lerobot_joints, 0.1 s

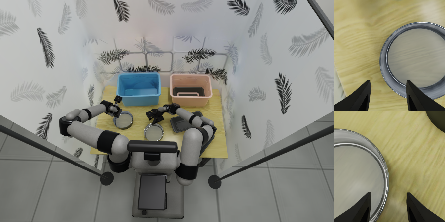R joints -34 26 -59 -85 -6 0 -67, 366 58 58, -35 55 -76, 85 53 -1, 39. L joints -69 63 -92 -96 88 34 19, 395 315 136, 32 9 -94, -29 -94 -19, 40. Camera -185 -43 1275, 47 -1 -88, 2 -100 2
{"right_j1.pos": -33.7, "right_j2.pos": 25.5, "right_j3.pos": -59.2, "right_j4.pos": -84.9, "right_j5.pos": -6.4, "right_j6.pos": -0.4, "right_j7.pos": -67.0, "right_grip.pos": 44, "left_j1.pos": -69.2, "left_j2.pos": 63.0, "left_j3.pos": -92.0, "left_j4.pos": -96.1, "left_j5.pos": 87.6, "left_j6.pos": 33.9, "left_j7.pos": 19.1, "left_grip.pos": 44}

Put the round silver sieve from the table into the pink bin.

{"right_j1.pos": -33.0, "right_j2.pos": 24.6, "right_j3.pos": -59.6, "right_j4.pos": -84.1, "right_j5.pos": -7.4, "right_j6.pos": -0.4, "right_j7.pos": -66.3, "right_grip.pos": 44, "left_j1.pos": -69.2, "left_j2.pos": 63.0, "left_j3.pos": -92.0, "left_j4.pos": -96.1, "left_j5.pos": 87.6, "left_j6.pos": 33.9, "left_j7.pos": 19.1, "left_grip.pos": 45}
